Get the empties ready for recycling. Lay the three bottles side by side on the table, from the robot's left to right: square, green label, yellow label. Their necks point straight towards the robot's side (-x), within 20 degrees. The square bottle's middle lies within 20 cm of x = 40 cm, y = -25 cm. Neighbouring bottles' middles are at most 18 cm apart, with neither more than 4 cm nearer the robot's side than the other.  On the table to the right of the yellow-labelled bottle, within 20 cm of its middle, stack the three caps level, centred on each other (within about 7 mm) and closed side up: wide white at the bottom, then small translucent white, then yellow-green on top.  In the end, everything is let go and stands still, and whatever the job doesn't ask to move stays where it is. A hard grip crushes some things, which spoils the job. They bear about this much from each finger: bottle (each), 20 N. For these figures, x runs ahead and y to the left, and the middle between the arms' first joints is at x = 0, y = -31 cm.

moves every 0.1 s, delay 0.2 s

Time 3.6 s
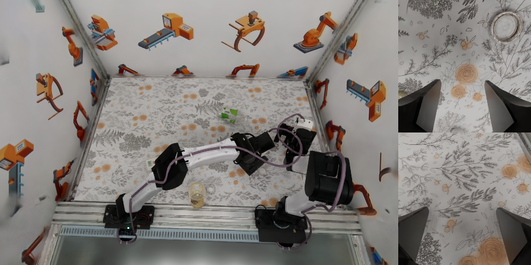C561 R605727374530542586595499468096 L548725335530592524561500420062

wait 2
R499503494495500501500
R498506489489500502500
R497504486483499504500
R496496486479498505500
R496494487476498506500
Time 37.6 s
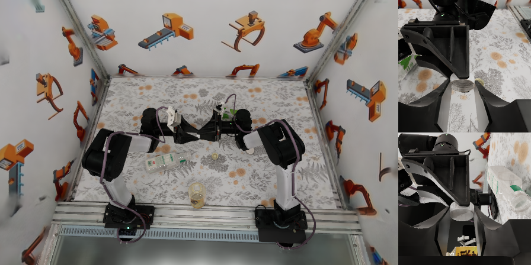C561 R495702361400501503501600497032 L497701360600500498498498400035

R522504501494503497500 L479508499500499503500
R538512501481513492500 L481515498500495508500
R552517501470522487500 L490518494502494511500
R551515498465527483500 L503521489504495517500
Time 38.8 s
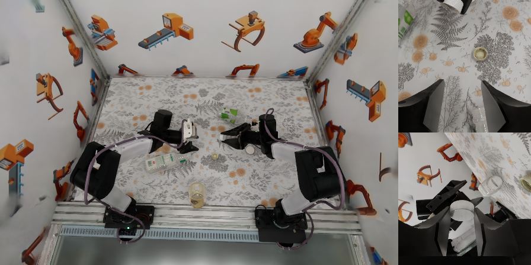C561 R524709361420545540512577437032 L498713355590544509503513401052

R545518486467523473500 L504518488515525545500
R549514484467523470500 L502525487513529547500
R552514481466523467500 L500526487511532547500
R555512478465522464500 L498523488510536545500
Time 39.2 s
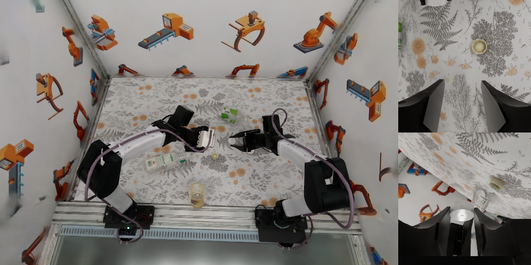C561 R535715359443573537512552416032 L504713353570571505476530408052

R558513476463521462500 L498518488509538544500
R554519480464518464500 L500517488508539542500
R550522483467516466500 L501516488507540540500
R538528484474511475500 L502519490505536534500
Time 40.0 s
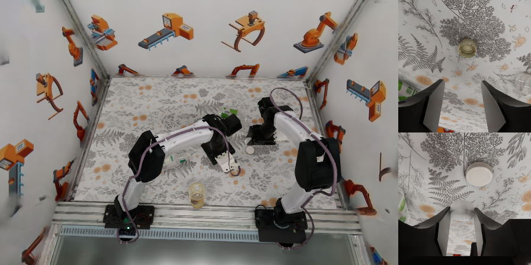C561 R555723362495600508500508400032 L516720351512599501413511453052

R509513484492502496500 L496513494498507509500
R508510486493502496500 L496508495498505507500
R508508486494502496500 L497506494498505506500
R508508486494502496500 L497506494497504506500
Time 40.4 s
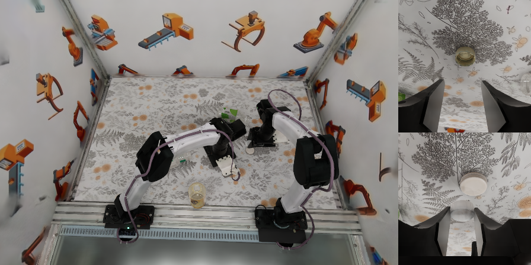C561 R556726361497600504500504400032 L516724350504600502408504460052

R508508487494502496500 L497506494497504506500
R507507488494502497500 L497506494497503505500
R505505490495501498500 L496507494498502504500
R504503490496501498500 L497504496499501503500
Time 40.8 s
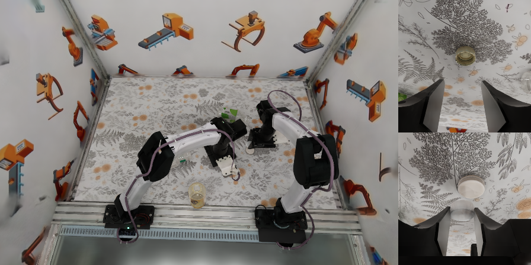C561 R557727360498600503499503400032 L516725350502600501408502462052

R503501491496501499500 L499502498
R501500493497500499500
R500499496
R500499498
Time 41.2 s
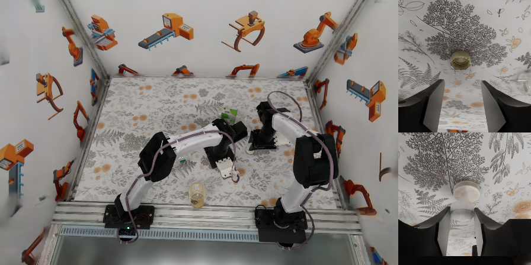C561 R558728358500600500498500400032 L515726348499600500407499464052

hold
hold
hold
hold
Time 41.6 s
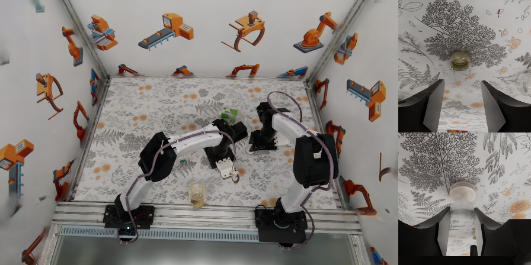C561 R558728357500600498498498400032 L515726348498600500407498464052

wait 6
R499504502 L503506502500500498500
R498508504502500501500 L506512503501500497500
R498511502 L506520503
R499515501 L505528502
R498512502501500500500 L501529499499500500500
R498508505 L500525498499500501500
R498505507 L501516499
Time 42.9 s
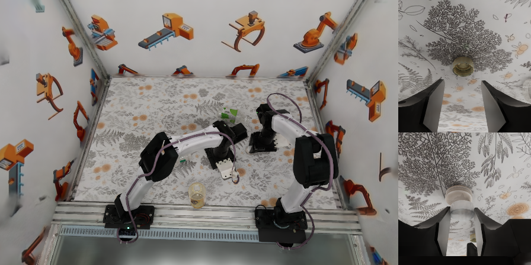C561 R558730355500600497498497400032 L516730349499600500407499464052

R498504508503500501500 L501509499
R498503508503500501500 L501507499
R498504508503500501500 L500507499
R498503506503500501500 L499507499
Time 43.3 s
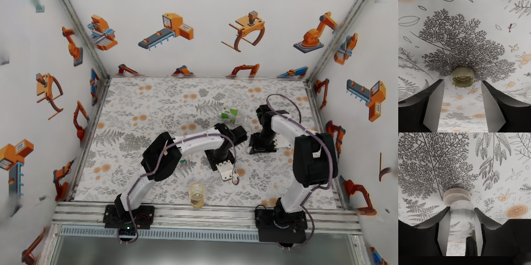C561 R558731355501600496498496400032 L516734349498600500407498464052

R499502504 L499506499
R499501502 L499505499
R500501499 L501502500
hold
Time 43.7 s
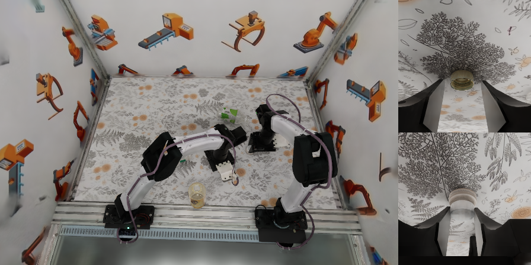C561 R558732357500600499498499400032 L516735348498600500407498464052

hold
hold
hold
hold
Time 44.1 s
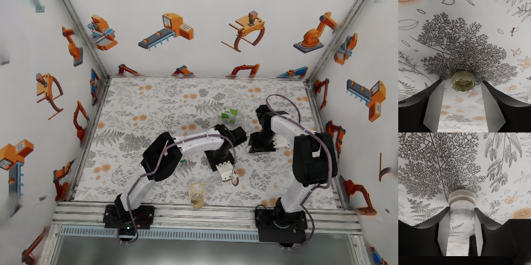C561 R558732357500600499498499400032 L516735349499600500407499464052

R500499500500500500521 L499501499500500500471
R500499500500500500521 L499501499500500500471
R499499500500500500512 L500500500500500500484
L500499500500500500494
L500499500500500500495
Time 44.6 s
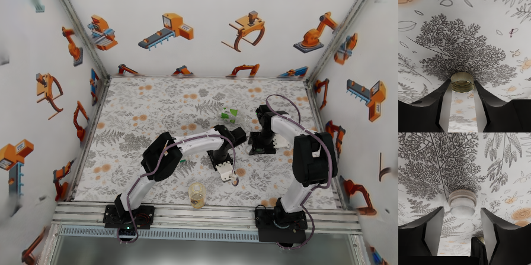C561 R558732357500600499498499400051 L516735348499600500407499464029

L500499500500500500495
R500499498499500500500 L501490498499498499505
R500499496498500500500 L501480497498496498500
R497487497499500502500 L504465500496486487500
R494476498500499504500 L508450503495476477500
R480457506510495515500 L508443507494468467500
R465438515522492526500 L507440513495463460500
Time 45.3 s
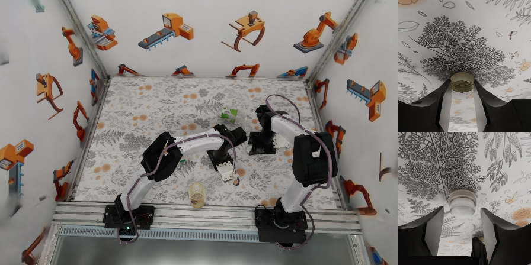C561 R558732357500600498498498400051 L516735347501600497409500459029

R454432517533487535500 L505446514493462457500
R447439516539482540500 L508452514491464455500
R447453511538478540500 L510453513489467454500
R448456512539476539500 L512449514489469452500
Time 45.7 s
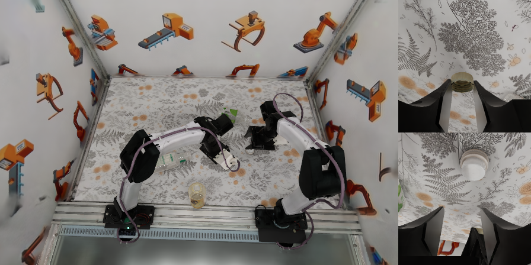C561 R550718359480596517502518402051 L512723349531595496432519430029

R450452514541474537500 L511443516489473449500
R452446513544473536500 L510437516489476447500
R455444512544472533500 L507434516489481447500
R458444508544472531500 L506432516490485448500
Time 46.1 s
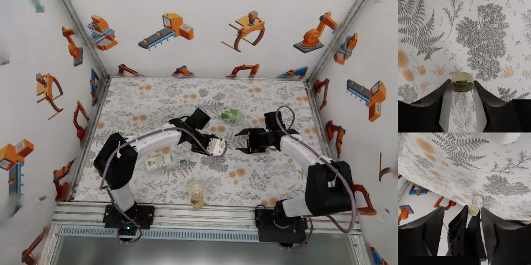C561 R538714358447577534509545411051 L508718351562578499469524408029

R460446505543471528500 L504432514492491451500
R461453501542471526500 L501432511494496454500
R461458496541469524500 L498433509496501458500
R462458492542468523500 L495434507498504461500
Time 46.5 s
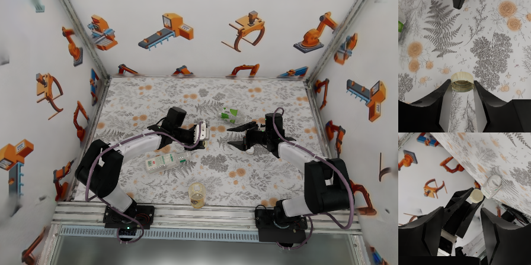C561 R528705361423548542509574433051 L504711354587549506499513401029

R463458491543466521500 L493437506500507466500
R463458490544465520500 L490441504501509471500
R463459494542469518500 L490450503502510477500
R465462496540473516500 L490463503501510483500
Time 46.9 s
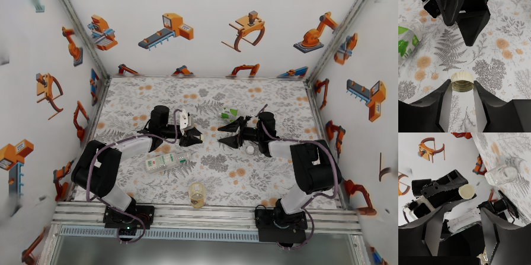C561 R517701361407523529509590457051 L501702358598520506506500400029

R469470496531479512500 L492477502501508489500
R472476496524484509500 L493483502502506492500
R482482496517489506500 L495484501504504494500
R490486496514493505500 L497485501505503496500
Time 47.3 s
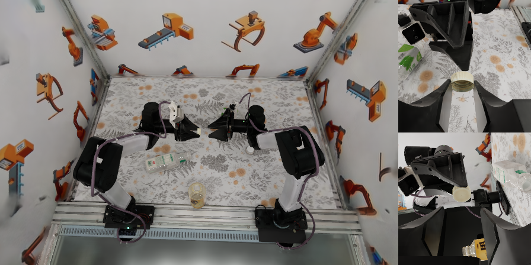C561 R506695362401506511505599483051 L498695360600505501501495400029

R496489497511495504500 L497487501505502497500
R497490498511496504500 L497488501504502497500
R497491498510496504500 L497488501504501497500
R497491498510496503500 L497489502505501498500
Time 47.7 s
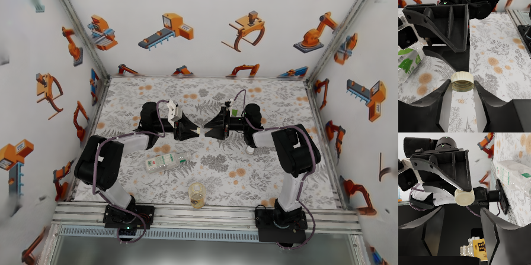C561 R503694361400504507503599489051 L498694360600503499499495400029

R498492498508496503500 L498491501504501498500
R498492498507497502500 L499493501503501499500
R499496499504498502500 L500494501503501499500
L500495501
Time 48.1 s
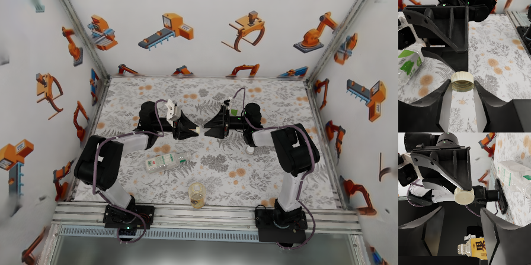C561 R503692361400502504502600495051 L497692360600502498498496400029

L500496501
L500497502
L500497502
L500497502
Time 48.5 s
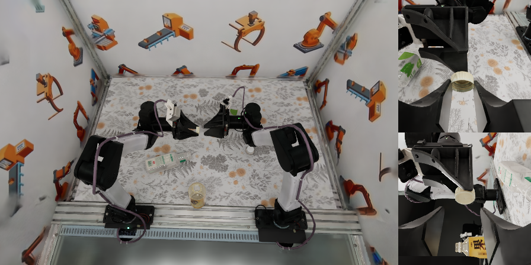C561 R503692361400500503500600499051 L497692360600501497497497400029

L500497502
L500497501
L500497501
L500498501
L500498501
hold
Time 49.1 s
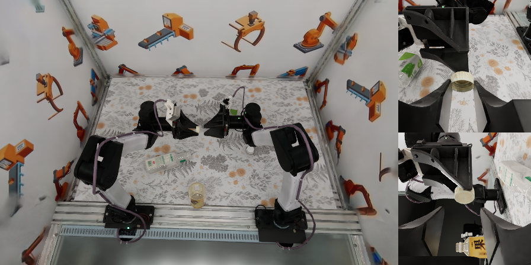C561 R503691361400500503500600498051 L497692360600501498498498400029

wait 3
R495500502500501499500
R490500503
R485501503
R482504503
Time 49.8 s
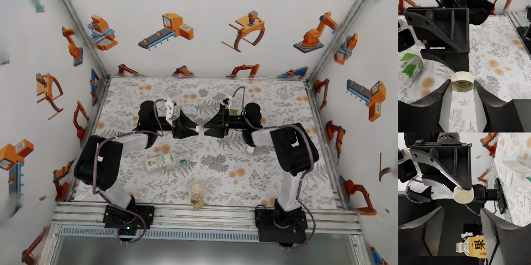C561 R502691361400500502500600498051 L497691360600501498498498400029

R484508503497503498500
R487508504497503498500
R492507505498504498500
R495506507498504498500
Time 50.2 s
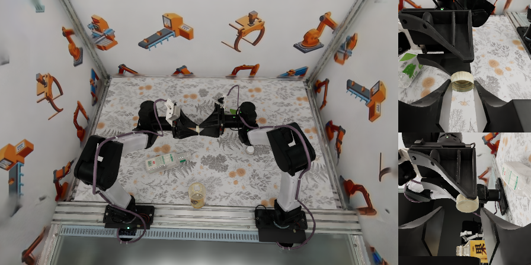C561 R497690360400500499500600499051 L497691360600501498498498400029

R498506506498504498500
R498506506498503499500
R498506505498503499500
R498506505498503499500
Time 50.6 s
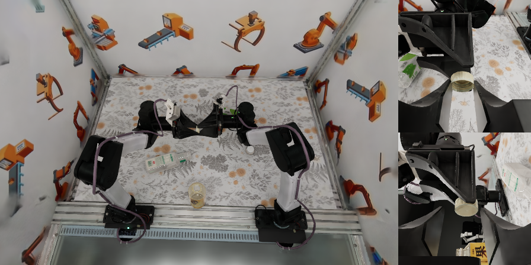C561 R496690360400500500500600499051 L497691360600501498498498400029

R499503504499503499500
R499502502
hold
hold
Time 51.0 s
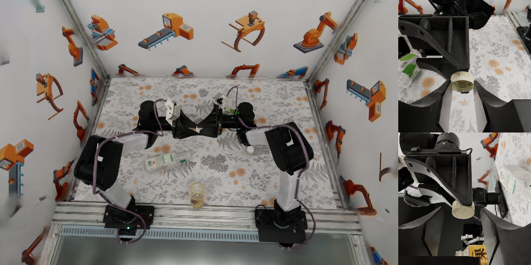C561 R496692362400500502500600498051 L497691360600501498498498400029

hold
hold
hold
R501499499500499500473
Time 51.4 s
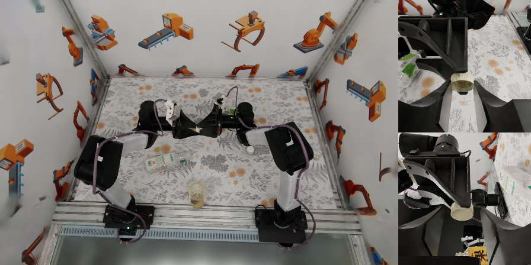C561 R496692362400501503501600497051 L497691360600501498498498400029

R501499499500499500473
R501499499500499500487
hold
hold
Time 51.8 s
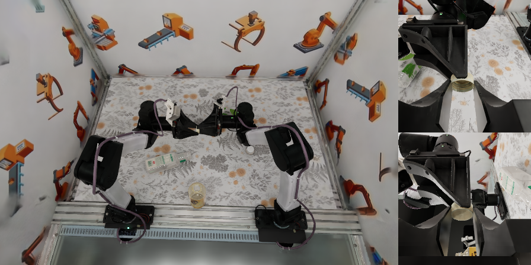C561 R496692362400501503501600497029 L497691360600501498498498400029

hold
R501499499500499500506
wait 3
L500500500500500500522
L500500500500500500522
R511502500497501499500 L491502495500501501514
R521503501495502498500 L482505491499502501500
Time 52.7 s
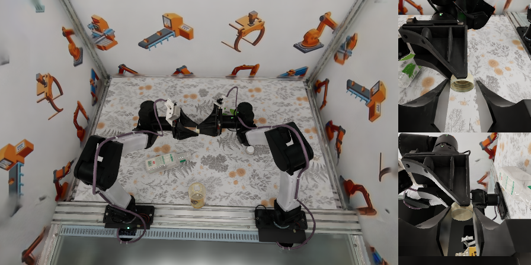C561 R496692362400501503501600497029 L497691360600501498498498400043

R536512501484511493500 L473510472498503503500
R550519501473521489500 L469518453495504504500
R551521498468527485500 L475524437493506505500
R545522499467530482500 L483526434492506506500
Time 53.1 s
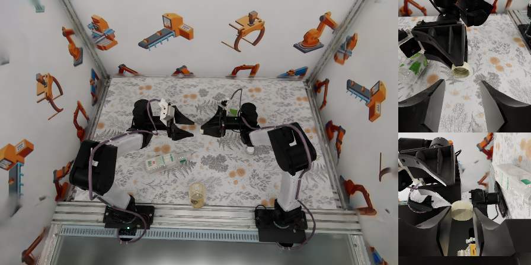C561 R500695363400504506503600491029 L493689360600501499499502400050

R539524499467529481500 L489527436491506506500
R538529497467528479500 L490528438489505506500
R538533495467527478500 L490527440489505505500
R540535493468527477500 L490526441489505505500
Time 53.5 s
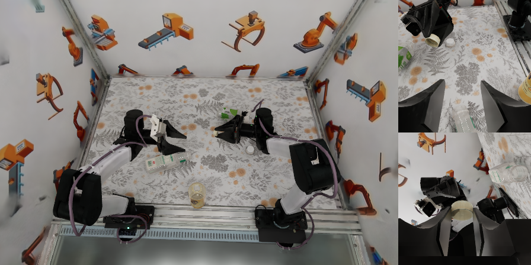C561 R516698361408525530510589457029 L485690342600506496495505400050

R542536490468526476500 L490525442489505505500
R543535489468525475500 L490524442489505505500
R546532489468525472500 L490523443488504506500
R547526491469525471500 L490523443487504506500
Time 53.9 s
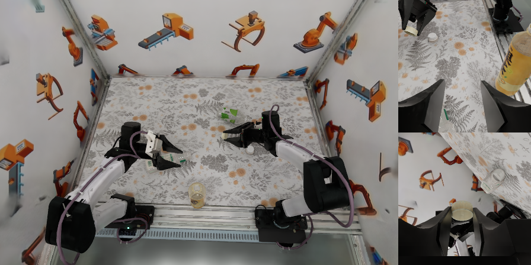C561 R525703360421548539513574434029 L482692328599510493492505400050

R550521490469524468500 L493522445488503506500
R554521487468524466500 L496522446489502507500
R556522486467523463500 L501520458490501505500
R557525485465522462500 L506516471490500504500
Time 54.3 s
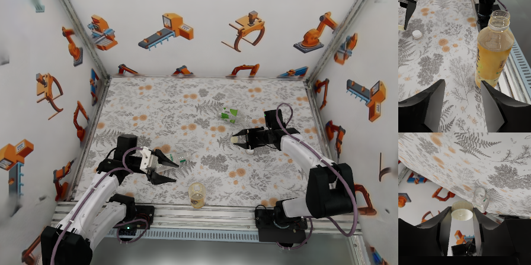C561 R538709358449579534511545412029 L478693312599513490489507401050

R553529487467519464500 L507517485488499504500
R548528489471516467500 L507516492490499504500
R537530491478511475500 L505513497492499503500
R528531494484508481500 L503512498493499502500
